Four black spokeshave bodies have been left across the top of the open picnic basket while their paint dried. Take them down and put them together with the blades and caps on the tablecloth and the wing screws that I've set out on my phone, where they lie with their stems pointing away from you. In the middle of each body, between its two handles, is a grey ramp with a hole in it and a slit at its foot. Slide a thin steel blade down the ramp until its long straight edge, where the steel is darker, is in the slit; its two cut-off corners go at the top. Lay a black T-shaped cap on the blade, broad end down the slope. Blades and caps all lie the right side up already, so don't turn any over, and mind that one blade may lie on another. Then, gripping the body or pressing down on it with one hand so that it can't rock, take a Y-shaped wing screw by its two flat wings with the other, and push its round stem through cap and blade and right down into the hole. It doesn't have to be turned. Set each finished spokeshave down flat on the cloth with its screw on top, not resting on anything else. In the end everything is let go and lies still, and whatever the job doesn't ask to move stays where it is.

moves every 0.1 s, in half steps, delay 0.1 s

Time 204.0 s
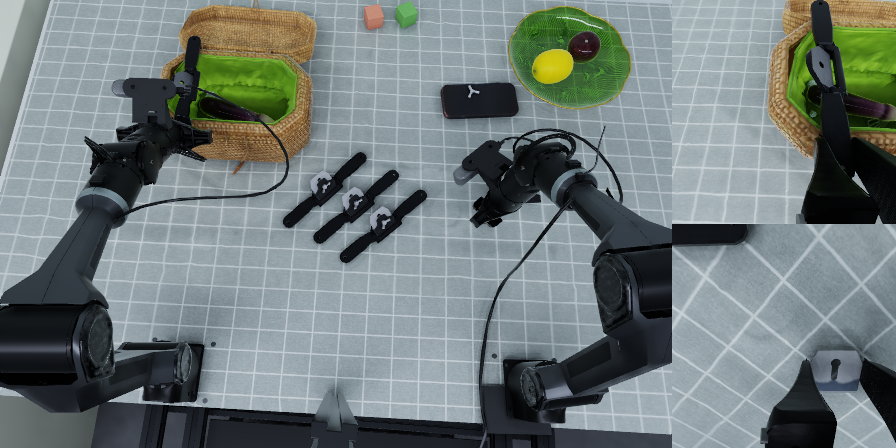C573 R572710323501600504577497563044 L432681354503575566600500496024

R486478486 L494460510511498500490
R487478489 L494460510511498500490
R488476491498496499500 L496460511511498500490
R488476493 L496462511511498500490
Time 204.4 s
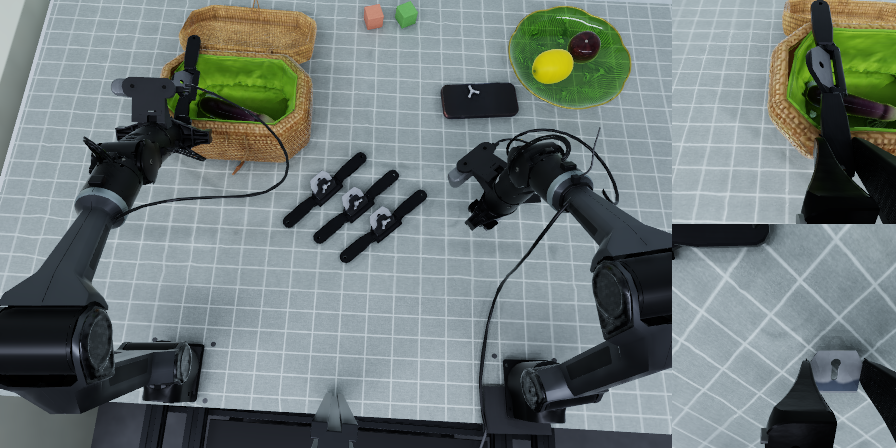C573 R569709321501600502577498564044 L432680354503575566600500496024

R491478495 L496468509509498499490
R494480498 L498482506
R497482501 L499492502
R499484502
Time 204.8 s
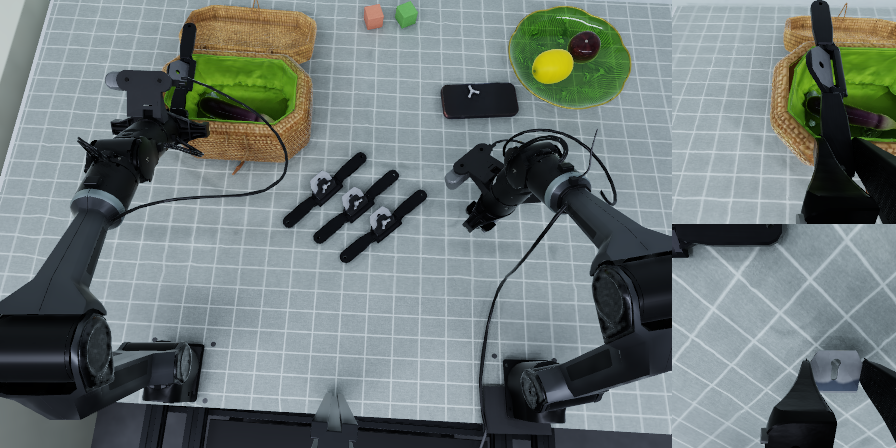C573 R568708320501600501576499565044 L432676355502572569600500497024

R499484502
R499486502
R499490502
R500496500
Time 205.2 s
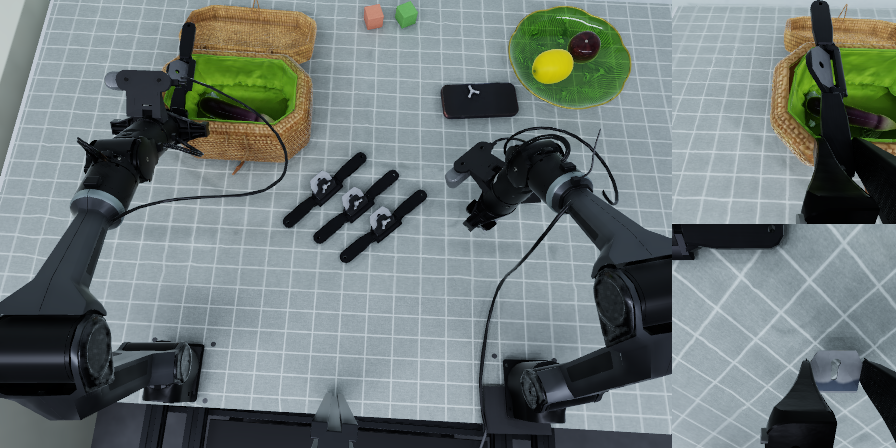C573 R568706320501600501576498565044 L432676355502572569600500497024

hold
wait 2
L524504483500508500490
L550508466500514500490
L567514453497518501490
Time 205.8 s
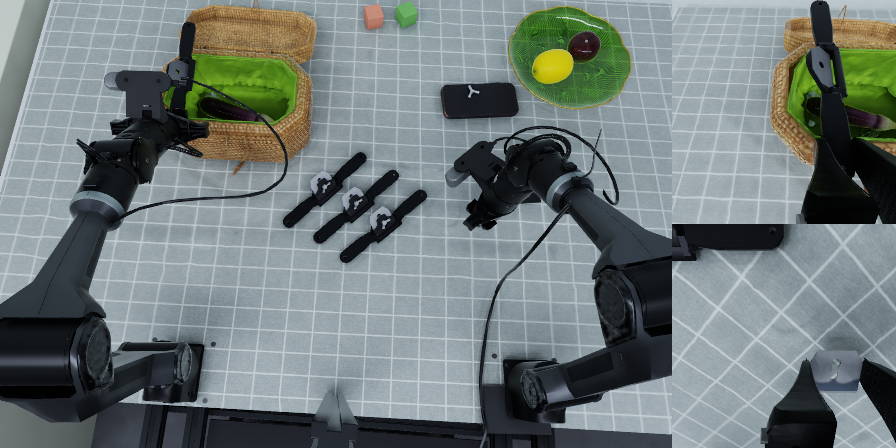C573 R568706320501600501576498565044 L433676354503572570600500496024

L554514465497514501490
L552512465500516500490
L559514459500518500490
L573516451500522500490
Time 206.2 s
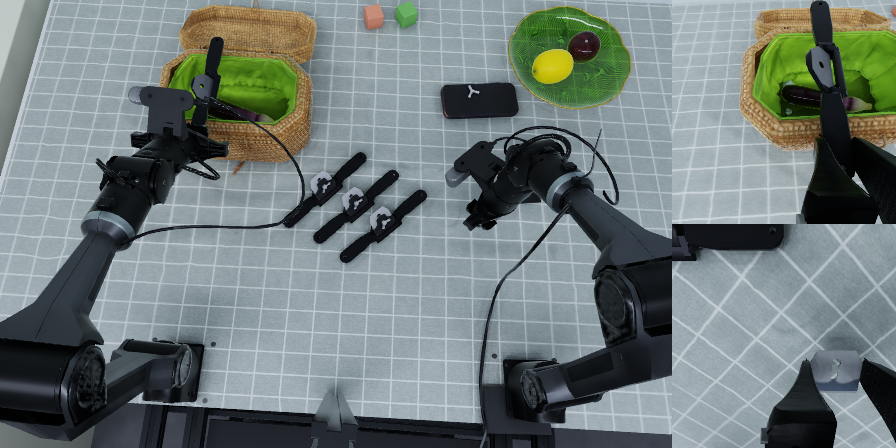C573 R568706321501600501576498565044 L442677347509572568599500487024

L554512467500516500490
L554510467500518500490
L560510461500520500490
L573514451500526500490
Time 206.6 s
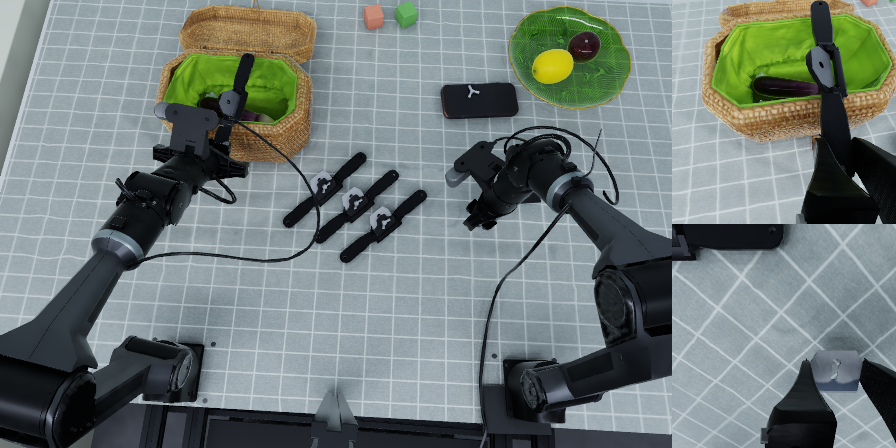C573 R568706321501600501576498565044 L452678341516573567597500477024

L552512466500518500490
L552512465500520500490
L561512459501522498490
L573514451501526498490
